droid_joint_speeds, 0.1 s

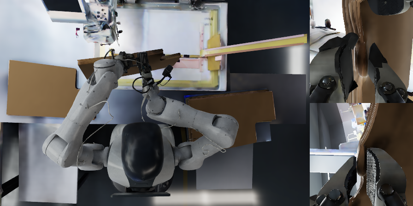R joints -113 69 148 -121 153 -26 -53, 480 -1 374, 95 24 -21, -23 9 -97, 9. L joints 97 79 -124 -81 -38 -48 -45, 465 62 403, 40 -26 -88, -92 -11 -39, 9. Camera 268 -19 1421, 0 -4 -100, 1 -100 4

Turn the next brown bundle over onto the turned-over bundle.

[-0.01, 0.01, -0.01, -0.02, -0.01, 0.00, -0.01, 1.00, -0.03, 0.01, 0.00, 0.03, -0.02, 0.00, 0.00, 0.73]
